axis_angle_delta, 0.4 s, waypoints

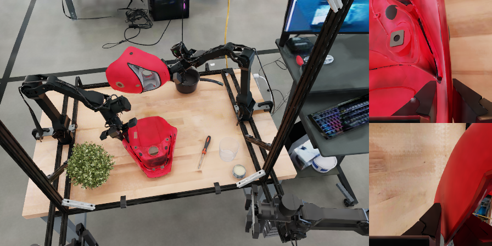R 199 -41 157, -8 85 -52, -2 52 85, 6. L -110 152 88, -46 -36 -82, -5 93 -38, 7. Camera -888 5 1172, 61 -10 -79, -16 -99 0

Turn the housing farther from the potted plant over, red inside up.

right position: 1.5 0.0 1.5; rotation: 0.30 -0.95 0.11 18.0; gripper: 0.0
left rotation: 0.74 0.03 0.67 0.1; gripper: 0.0
